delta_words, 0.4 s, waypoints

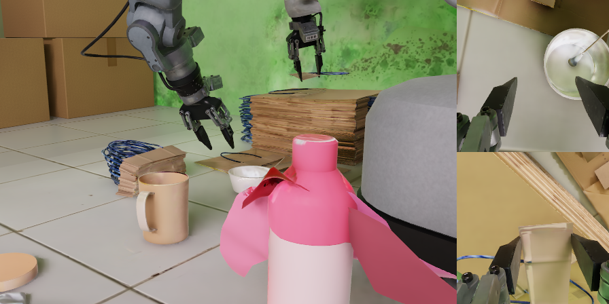R 215 100 1312, 19 97 17, -97 21 -13, 47. L -17 226 1028, 39 85 35, 84 -16 -53, 56. Camera 325, 0 23 97, 100 0 0

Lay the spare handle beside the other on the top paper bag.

R right 24 down 10 away 23 tipnear 2 cw 35 tipleft 1 close 16 L right 3 down 3 near 4 tipaway 0
